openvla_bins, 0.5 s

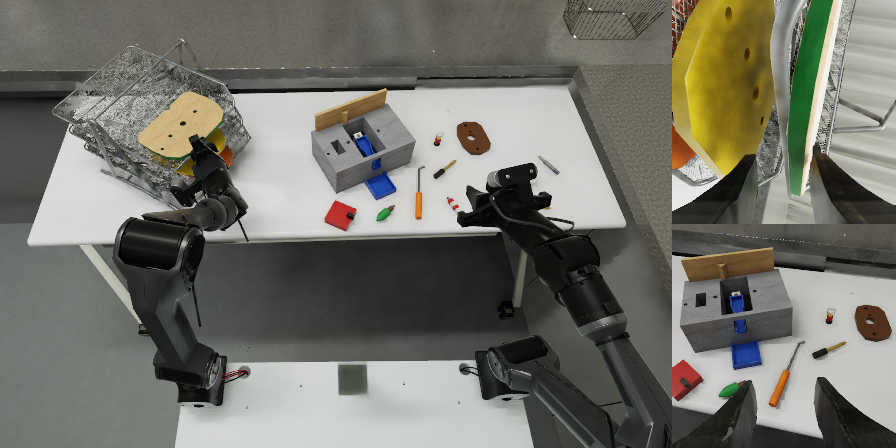R 259 -61 732, -23 -51 83, 97 -23 13, 33. L -295 -170 925, -40 -66 63, -22 -60 -77, 32. Camera 895, 1 -49 -87

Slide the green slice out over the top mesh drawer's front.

128 128 128 128 128 128 87 126 126 131 128 128 128 82
